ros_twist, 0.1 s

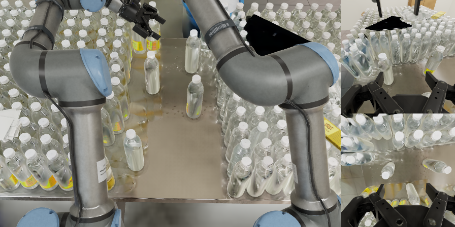R 725 -126 341, -1 1 -100, -100 6 1, 87. L 738 9 264, -15 -84 -53, -99 17 1, 88. Camera -252 -39 1077, 59 1 -80, 2 -100 0

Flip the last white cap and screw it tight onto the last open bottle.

right_twist: {linear: {x: 0.023, y: 0.005, z: -0.025}, angular: {x: 0.00, y: 0.00, z: 0.00}}
right_gripper: {position: 0.087}
left_twist: {linear: {x: 0.022, y: -0.007, z: -0.019}, angular: {x: 0.00, y: 0.00, z: 0.00}}
left_gripper: {position: 0.088}
